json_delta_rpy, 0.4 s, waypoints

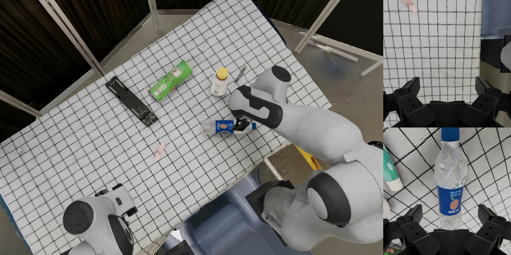R 387 -274 106, 1 40 -92, -81 54 23, 85. L 321 247 292, -4 -1 -100, -100 1 4, 85. Camera 246 14 1299, 17 -11 -98, -56 -83 0

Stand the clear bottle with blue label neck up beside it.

{"right": {"position": {"x": -1.2, "y": 30.8, "z": -73.1}, "rotation": {"roll": 0.0, "pitch": 0.0, "yaw": 0.2}}}
